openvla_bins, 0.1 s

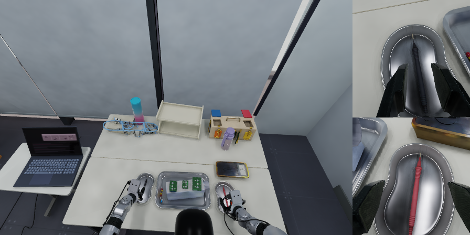R 277 425 958, -16 -18 97, 98 -14 13, 80. L -194 387 998, 27 -14 95, 94 23 -23, 31. Camera 1052, 0 -68 -73

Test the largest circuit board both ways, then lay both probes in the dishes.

129 132 134 124 137 135 128 129 132 134 125 119 121 94
